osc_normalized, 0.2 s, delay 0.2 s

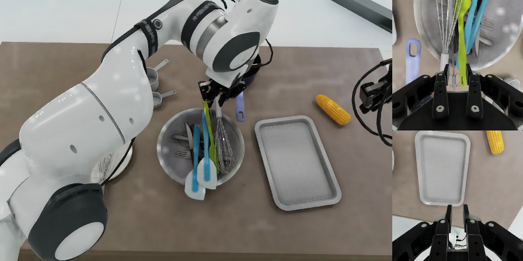R 450 -385 314, 0 0 -100, 24 -97 0, 20. L 555 -52 154, -7 19 -98, -23 95 20, 33. Camera 143 -4 790, 45 1 -89, 3 -100 0

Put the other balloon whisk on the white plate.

[0.000, 0.000, 0.000, 0.000, 0.000, 0.000, 0.55, 0.000, 0.002, -0.009, -0.003, 0.003, 0.015, 0.24]
